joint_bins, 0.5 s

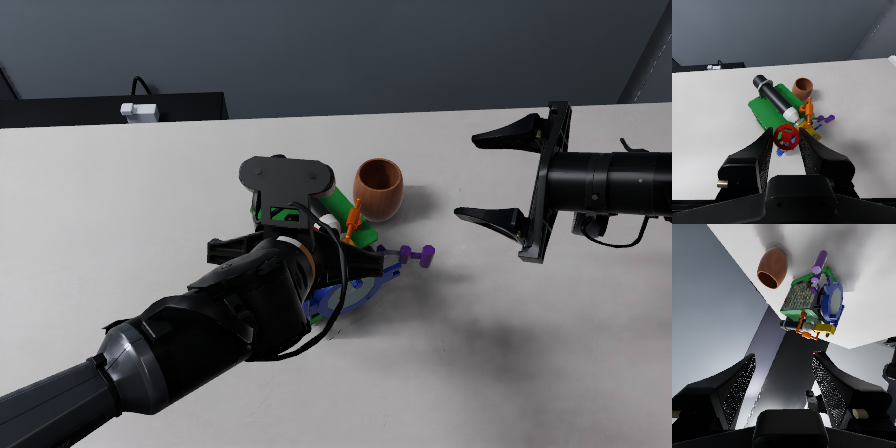R joints -2 94 -61 76 61 46, 382 -161 248, 47 78 -41, -87 32 -38, 76. L joints -61 95 -72 45 43 -69, 340 25 211, 72 -14 -68, -17 -98 1, 32. Camera -8 16 719, 59 -4 -81, -6 -100 0

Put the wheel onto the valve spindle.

128 128 128 128 128 128 194 103 166 85 147 166 91 0
